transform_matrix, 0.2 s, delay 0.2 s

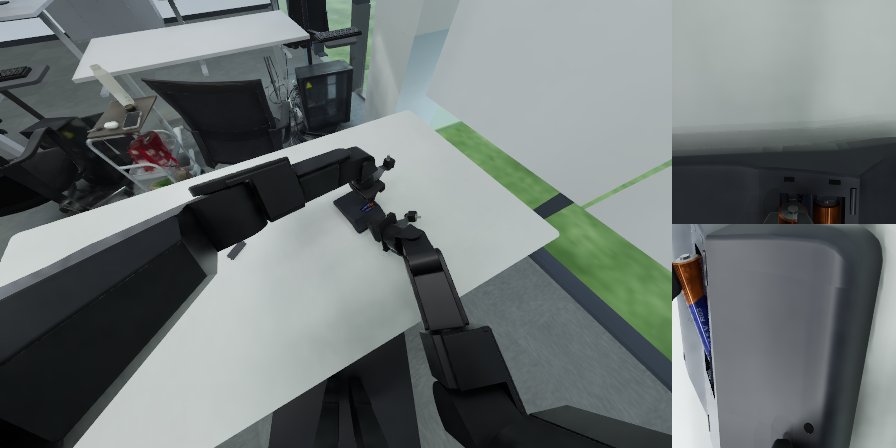R 520 -73 24, 67 51 -55, -43 -34 -84, 0. L 599 -79 45, 2 -31 -95, -81 -56 17, 6. Base. Camera 218 23 545, 50 2 -87, 1 -100 -1
right matrix: 0.613 -0.426 0.665 0.520 -0.790 -0.340 0.510 -0.073 0.009 -0.838 -0.545 0.024; gripper: 0.000
left matrix: 0.581 -0.814 0.019 0.599 -0.770 -0.557 -0.310 -0.079 0.263 0.165 -0.950 0.045; gripper: 0.006
base: 0.000 0.000 0.000

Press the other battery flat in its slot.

right matrix: 0.613 -0.443 0.654 0.518 -0.790 -0.341 0.510 -0.075 -0.003 -0.829 -0.559 0.019
left matrix: 0.574 -0.819 0.017 0.591 -0.779 -0.553 -0.297 -0.075 0.253 0.157 -0.955 0.035
